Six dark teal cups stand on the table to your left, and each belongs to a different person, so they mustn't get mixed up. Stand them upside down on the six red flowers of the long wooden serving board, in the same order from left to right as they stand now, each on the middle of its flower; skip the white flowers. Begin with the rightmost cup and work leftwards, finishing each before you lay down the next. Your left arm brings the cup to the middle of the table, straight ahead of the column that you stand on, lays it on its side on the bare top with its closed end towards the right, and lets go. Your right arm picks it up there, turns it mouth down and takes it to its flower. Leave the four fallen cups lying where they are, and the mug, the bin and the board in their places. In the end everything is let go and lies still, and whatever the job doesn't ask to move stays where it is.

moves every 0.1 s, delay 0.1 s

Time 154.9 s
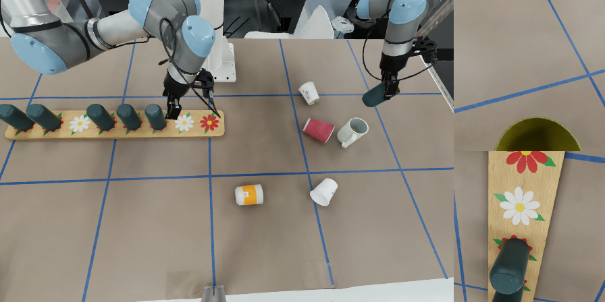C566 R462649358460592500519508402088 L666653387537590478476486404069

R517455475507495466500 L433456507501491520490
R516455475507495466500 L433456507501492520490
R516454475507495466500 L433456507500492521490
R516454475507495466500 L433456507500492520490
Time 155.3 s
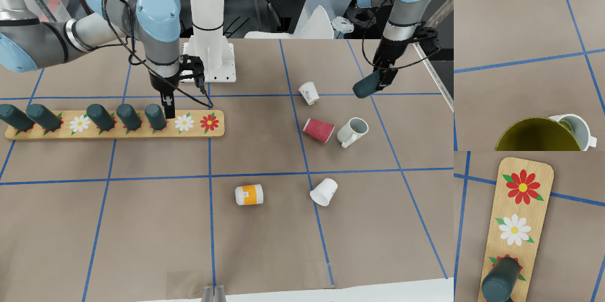C566 R466639352487599505526508404088 L650643389523595481486484402069

R516454475507494466500 L433456506500492520490
R514458477507495469500 L439460506500492519490
R513461479506495472500 L444463505500493517490
R509469483505496478500 L455470504500494514490
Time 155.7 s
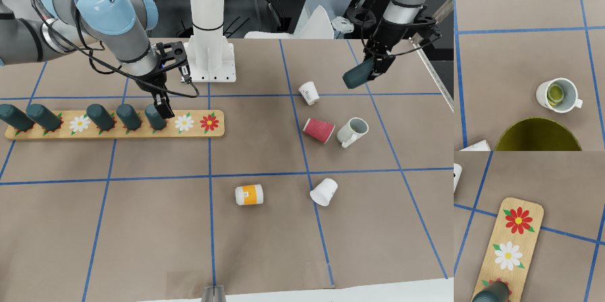C566 R471628346515598512531507405088 L635633390508598482495482402069

R507475486504497482500 L464476503500496511490
R504483491502498488500 L476483502500497507490
R502489494501499493500 L485489501500498504490
R500494496500500496500 L491493500
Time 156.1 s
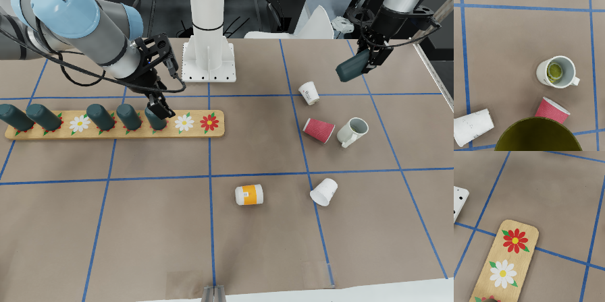C566 R473622343530594516535505406088 L626627391500598482501482402069

R500496497 L495496500
R499498498 L497497500
R499498498 L498498500
R499499499 L498498500
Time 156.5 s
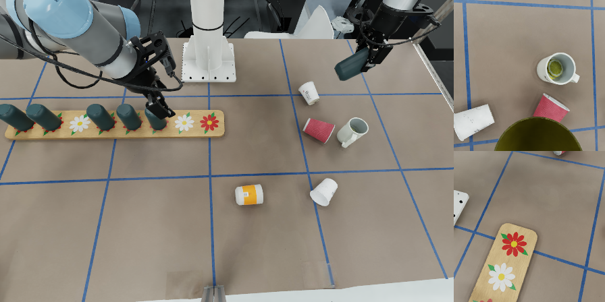C566 R473621343532593516535504407088 L625626392499598482502482402069

L498499500
L498499500
L498499500
L498499499
L498499499
L499498499
L499498499
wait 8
L499503498
L495510490500500502490
L489522477499499504490
